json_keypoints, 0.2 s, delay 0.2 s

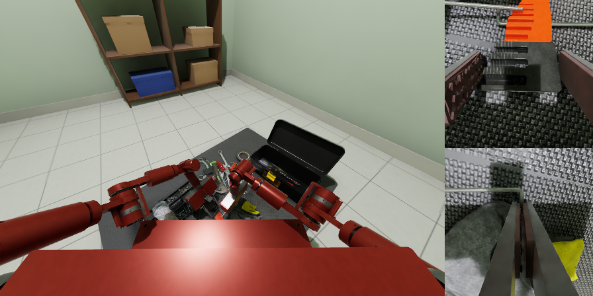R 434 -72 34, 8 -8 -99, 77 -63 12, 1. L 410 42 21, -36 -44 -82, -78 63 0, 59. Base. Camera 112 1 794, 71 -1 -71, -1 -100 0
{"right": {"points": [424.1, -63.0, 152.8, 426.1, -65.7, 32.4, 442.5, -79.1, 34.9]}, "left": {"points": [453.0, 95.7, 119.0, 378.8, 67.3, 20.7, 440.8, 17.5, 20.5]}, "base": [0.0, 0.0, 0.000]}

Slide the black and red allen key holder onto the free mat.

{"right": {"points": [425.6, -60.2, 149.8, 428.1, -63.4, 29.4, 443.5, -75.9, 31.7]}, "left": {"points": [453.0, 95.7, 119.0, 394.5, 54.7, 20.6, 425.1, 30.1, 20.5]}, "base": [-0.2, -0.1, -0.001]}
